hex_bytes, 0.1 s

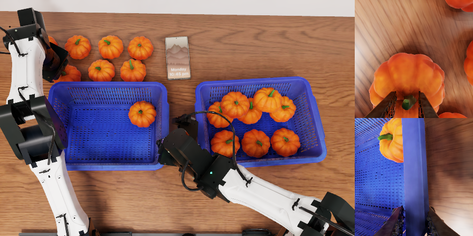R -28 800 221, -49 71 50, 83 56 0, 17. L -357 836 464, -6 98 20, 46 -15 87, 21. Camera 896, 1 94 35, 100 -1 0

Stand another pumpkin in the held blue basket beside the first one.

800800800800800800FFF7F97FB80080B80380DFFF
